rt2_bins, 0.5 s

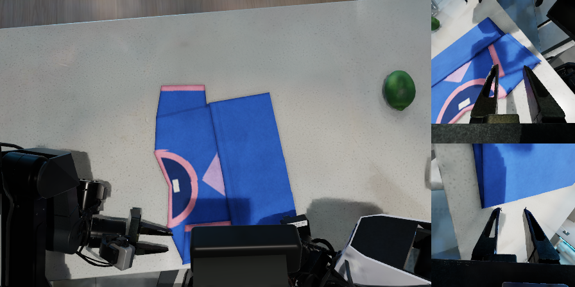R 207 -117 83, 52 8 -85, 83 17 53, 29. L 183 128 58, -10 -95 -30, -88 23 -42, 29. Camera 141 30 1014, 25 0 -97, -1 -100 0

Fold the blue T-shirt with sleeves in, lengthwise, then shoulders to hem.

0 135 128 152 126 130 128 179 127 128 127 128 129 128 179
